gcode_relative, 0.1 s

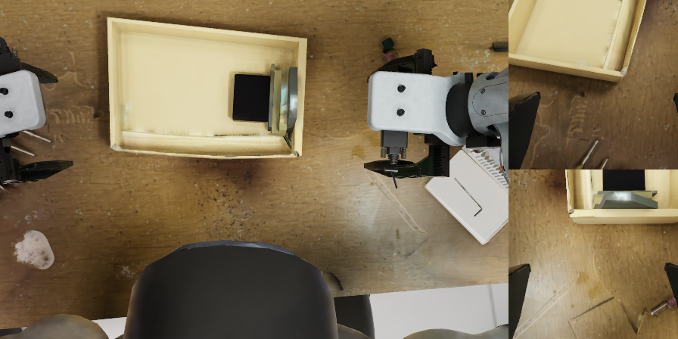R 233 -125 137, 1 57 -82, 100 -4 -1, 81. L 224 197 132, 13 -63 -77, -98 -21 1, 81. Camera 126 11 844, 8 -2 -100, 2 -100 2

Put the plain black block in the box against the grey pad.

M2
